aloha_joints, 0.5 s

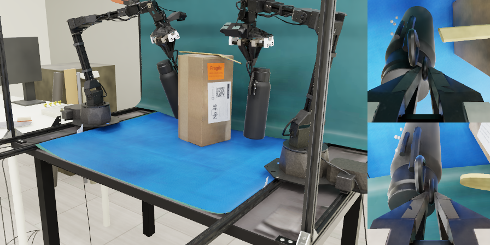R joints -25 -11 0 -8 97 -112, 162 -200 316, 16 2 -99, 9 100 3, 5. L joints 23 -15 4 13 84 -49, 173 178 325, 32 -18 -93, -31 -95 7, 5. Camera -990 -812 438, 76 60 -25, 62 -78 0
[0.403, -0.260, 0.062, 0.220, 1.472, -0.847, 0.08, -0.440, -0.197, -0.006, -0.139, 1.689, -1.947, 0.08]

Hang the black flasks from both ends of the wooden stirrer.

[0.409, -0.243, 0.019, 0.241, 1.469, -0.887, 0.00, -0.446, -0.145, -0.048, -0.147, 1.691, -1.929, 0.00]
